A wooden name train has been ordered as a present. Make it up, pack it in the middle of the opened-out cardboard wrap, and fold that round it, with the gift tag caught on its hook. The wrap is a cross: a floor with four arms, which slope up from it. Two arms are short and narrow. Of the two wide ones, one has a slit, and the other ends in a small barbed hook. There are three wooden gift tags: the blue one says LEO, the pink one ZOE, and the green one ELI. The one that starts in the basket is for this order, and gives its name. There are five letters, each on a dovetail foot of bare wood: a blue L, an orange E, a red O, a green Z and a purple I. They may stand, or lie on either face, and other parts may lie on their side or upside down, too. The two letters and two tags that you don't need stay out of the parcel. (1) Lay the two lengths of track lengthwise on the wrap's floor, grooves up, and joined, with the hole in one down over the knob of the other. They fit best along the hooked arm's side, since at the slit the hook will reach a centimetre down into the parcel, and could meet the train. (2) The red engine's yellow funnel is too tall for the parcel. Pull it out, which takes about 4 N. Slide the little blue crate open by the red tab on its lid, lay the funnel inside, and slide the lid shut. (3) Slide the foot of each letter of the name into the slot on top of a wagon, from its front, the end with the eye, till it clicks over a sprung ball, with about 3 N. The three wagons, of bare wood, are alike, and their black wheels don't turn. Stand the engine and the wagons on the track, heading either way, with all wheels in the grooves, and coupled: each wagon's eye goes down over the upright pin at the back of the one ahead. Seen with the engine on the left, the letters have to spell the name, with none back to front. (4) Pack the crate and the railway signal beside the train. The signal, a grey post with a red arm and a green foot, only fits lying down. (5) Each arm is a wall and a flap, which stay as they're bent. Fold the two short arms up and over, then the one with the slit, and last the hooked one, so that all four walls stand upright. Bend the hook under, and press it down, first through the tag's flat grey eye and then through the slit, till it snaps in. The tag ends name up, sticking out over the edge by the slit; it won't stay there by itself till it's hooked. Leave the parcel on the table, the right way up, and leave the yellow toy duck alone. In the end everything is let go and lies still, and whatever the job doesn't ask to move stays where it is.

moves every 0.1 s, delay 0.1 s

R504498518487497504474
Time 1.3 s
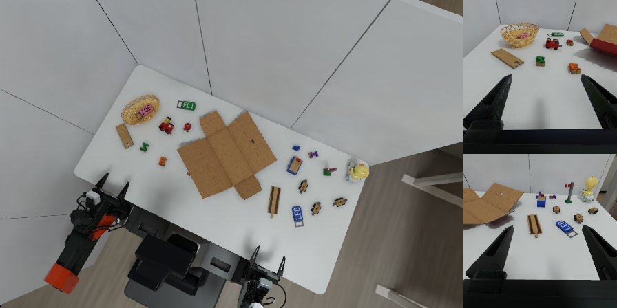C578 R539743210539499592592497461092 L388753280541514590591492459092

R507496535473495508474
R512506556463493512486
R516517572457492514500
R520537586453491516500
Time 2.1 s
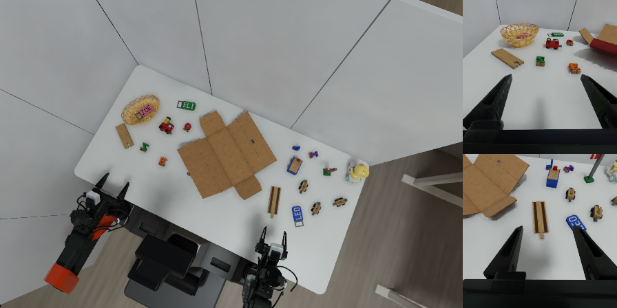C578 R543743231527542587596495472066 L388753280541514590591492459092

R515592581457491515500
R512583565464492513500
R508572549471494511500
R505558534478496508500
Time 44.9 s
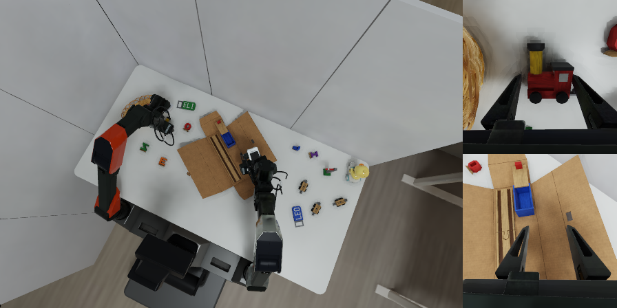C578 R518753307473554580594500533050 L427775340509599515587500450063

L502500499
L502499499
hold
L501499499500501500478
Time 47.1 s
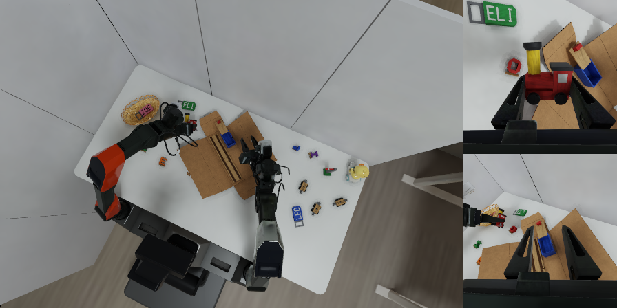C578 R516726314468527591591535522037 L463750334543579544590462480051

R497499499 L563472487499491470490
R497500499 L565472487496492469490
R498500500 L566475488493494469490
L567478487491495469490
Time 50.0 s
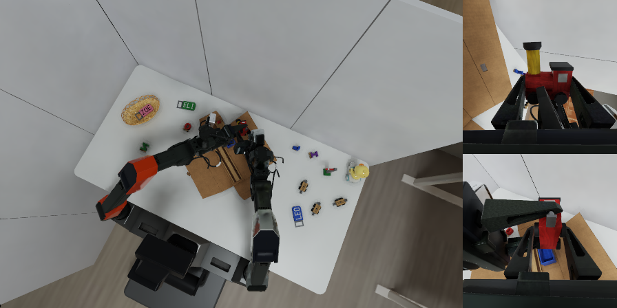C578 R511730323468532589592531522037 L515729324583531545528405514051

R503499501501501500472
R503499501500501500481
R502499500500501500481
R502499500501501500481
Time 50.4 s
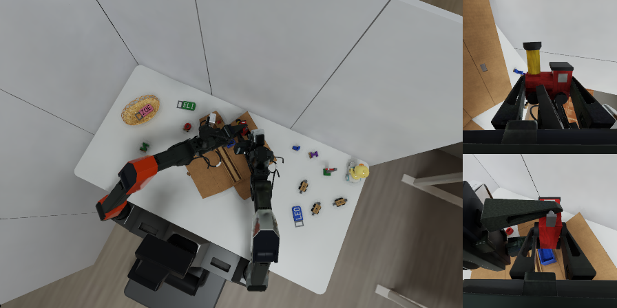C578 R511730323468532589592531522029 L516729324583531545528405514051

R503499500
R502500500
R502500501
R502500501
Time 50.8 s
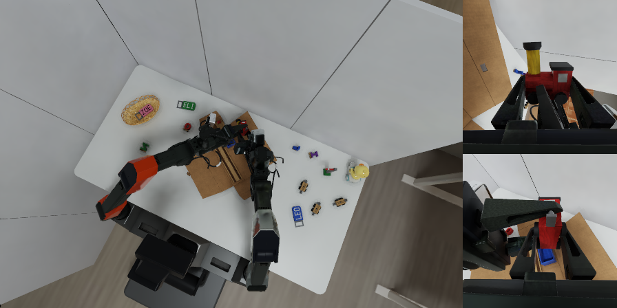C578 R511730323468532589592531522029 L516729324583531545528405514051

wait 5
R502500500500500500514
R502500500500501500509
R501502495500500499506
R494504488
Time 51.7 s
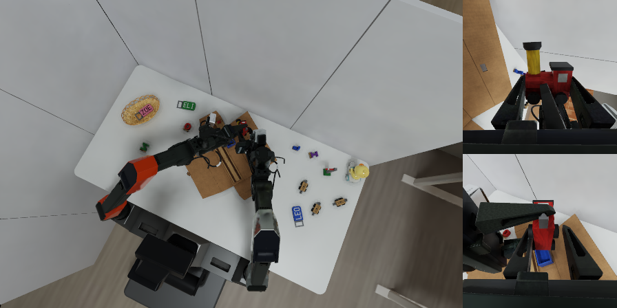C578 R513730324470531590593530520038 L516729324583532545528405514051

R495505488
R494504490 L501497500
R494503494 L500497501
R494503496 L500498500
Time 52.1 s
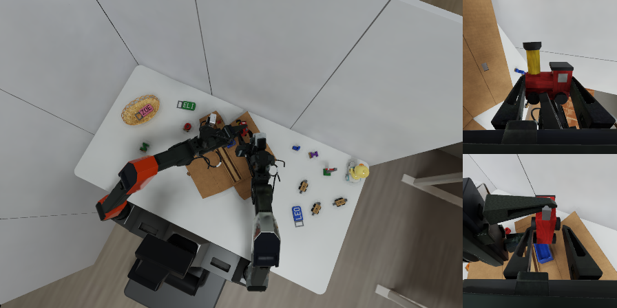C578 R513730321471531591593530520038 L516730324583532545529405515051

R495504497
R495505497
R494505497
R494504498
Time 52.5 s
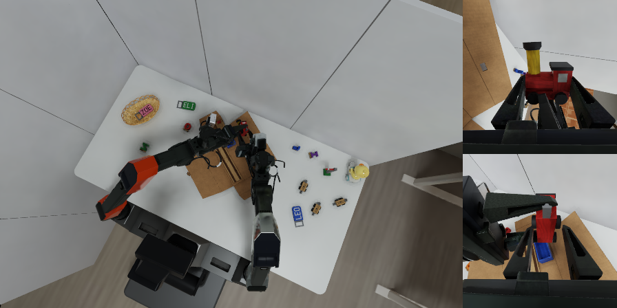C578 R513730320470531590593530520038 L516729324584531545528405514051

R496502499
R497501499
R498500500
hold
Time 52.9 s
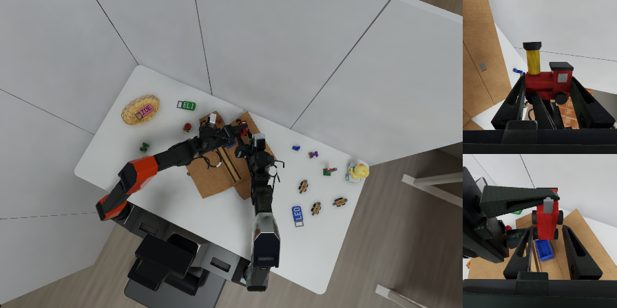C578 R512731320469532590593530521038 L516729324584531545528405514051

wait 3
R498501499
R496502498
R497501498501500500480
R499500499501500500480
R500499500501500501489
R500499500501500500489
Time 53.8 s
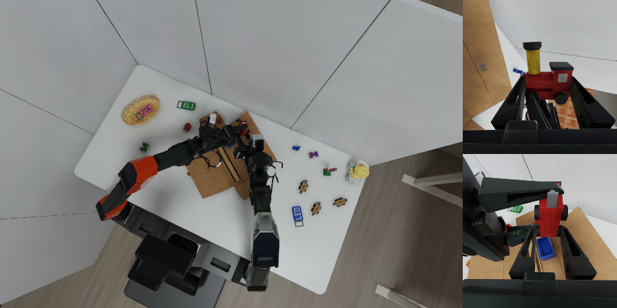C578 R511732320469532590593530521030 L516729324584531545528405514051

R500499500500500500489
hold
hold
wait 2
L500500500500500500514
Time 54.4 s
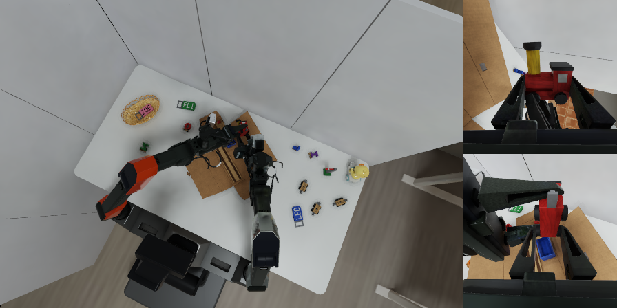C578 R511732320469532590593530521030 L516729324584531545528405514051

L501500500500500500512
L500500500501500500508
hold
hold
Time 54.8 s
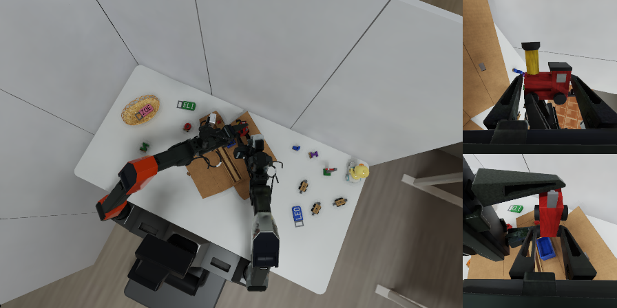C578 R511732320469532589593530521030 L516729324584531545528405514062

hold
L488495494
L475490488
L475488488
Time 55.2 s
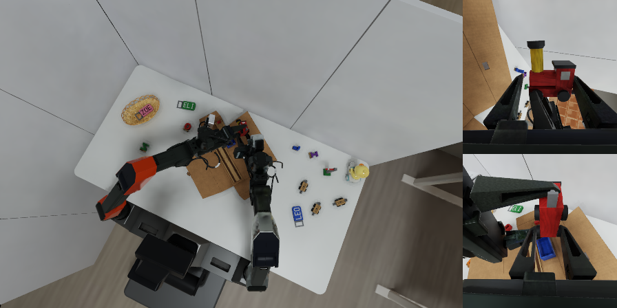C578 R511732320469532590593530521030 L513729322584532545528405514062

L482489491
L483498492497513499505
L479505492494526498505
L473503499493528497500
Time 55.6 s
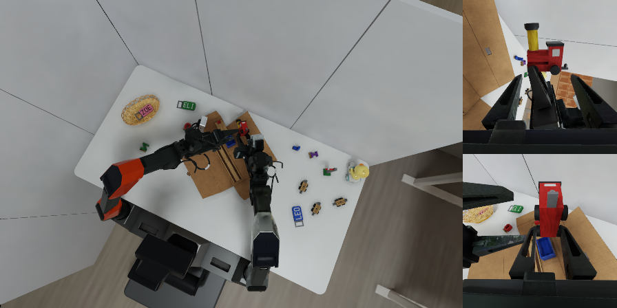C578 R511732320469532590593530521030 L506726316590531531528405512065

L473498498493527495500
R488496483506486500490 L478495496494524494500
R476492465512472500490 L481496498494520494500
R483494466510478499490 L487497499496514496500
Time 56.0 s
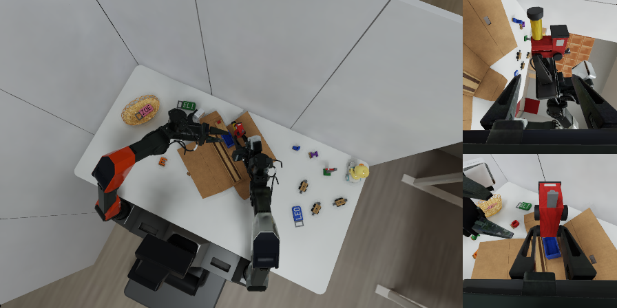C578 R506732315455527585588529537030 L497724313597524491525404511066

R492493477507488499490 L492500500498508498500
R496493488504494500490 L497501499499504499500
R500496496
R502498499
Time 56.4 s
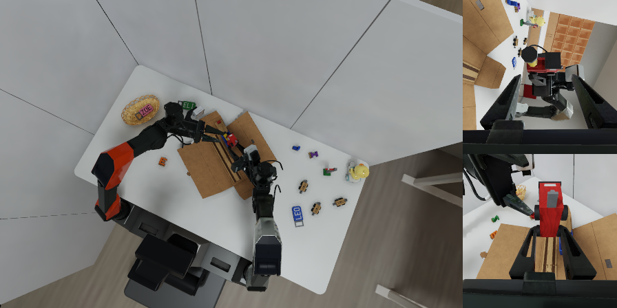C578 R502730307441521578580525554030 L494723313596520481523403511066

R502499499
R502499499
R502500500
hold
hold
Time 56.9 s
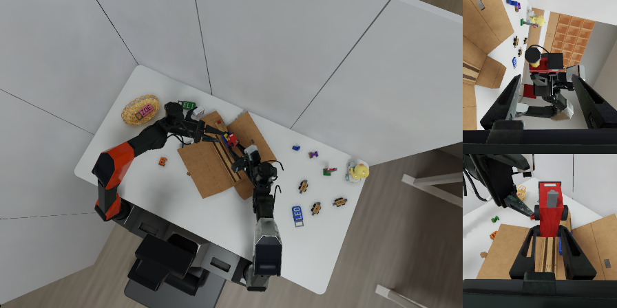C578 R502730307441521578580525554030 L494723313596520480523403511066

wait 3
L510503496498499498500
L521506492497499497500
L525509489
L524509491500500500500
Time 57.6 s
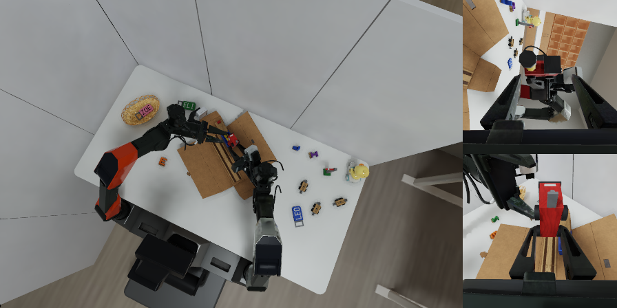C578 R502730307441521578580525554030 L500724311596517480520403513066

L517503496
L512501497
L506501499
L503500499
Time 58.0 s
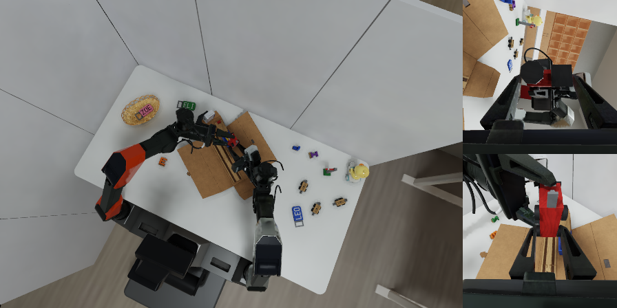C578 R502730307441521578580525554030 L504725310597517480519403512066

hold
hold
hold
hold
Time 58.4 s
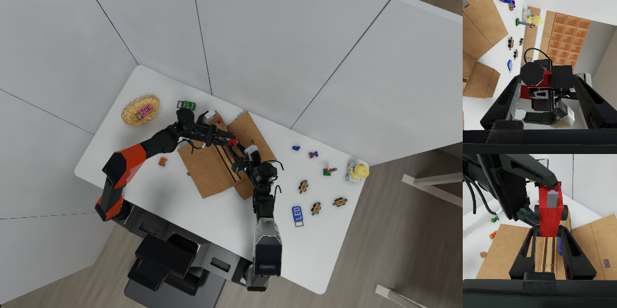C578 R502730307441521578580525554030 L504725310597517480519403512066

hold
hold
hold
hold
L500500500499500500472
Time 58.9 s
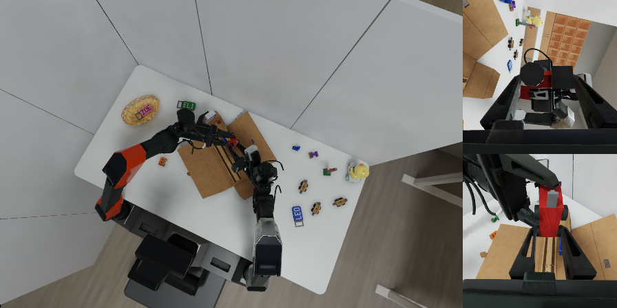C578 R502730307441521578580525554030 L505725310597517481519403513066

L500500500499500500472
L500500500500500500484
L500500499500500500487
L500500500500500500487
